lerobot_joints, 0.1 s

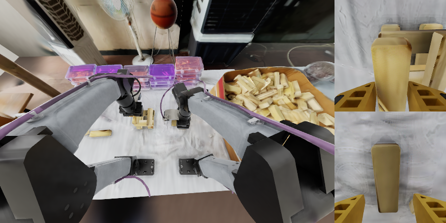R joints 20 87 51 -54 0 -68, 227 -82 52, 1 0 -100, 100 -4 1, 52. L joints 0 86 59 -62 0 1, 248 162 97, 1 0 -100, 0 -100 0, 30. Camera 54 1 554, 42 -1 -91, -1 -100 0
{"right_j1.pos": 19.8, "right_j2.pos": 86.7, "right_j3.pos": 51.0, "right_j4.pos": -54.1, "right_j5.pos": 0.3, "right_j6.pos": -67.9, "right_grip.pos": 56, "left_j1.pos": 0.4, "left_j2.pos": 86.4, "left_j3.pos": 58.6, "left_j4.pos": -62.0, "left_j5.pos": -0.1, "left_j6.pos": 0.7, "left_grip.pos": 32}

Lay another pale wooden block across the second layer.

{"right_j1.pos": 19.8, "right_j2.pos": 86.7, "right_j3.pos": 51.0, "right_j4.pos": -54.1, "right_j5.pos": 0.3, "right_j6.pos": -67.9, "right_grip.pos": 57, "left_j1.pos": 0.3, "left_j2.pos": 86.6, "left_j3.pos": 58.6, "left_j4.pos": -61.5, "left_j5.pos": -0.3, "left_j6.pos": 0.7, "left_grip.pos": 8}
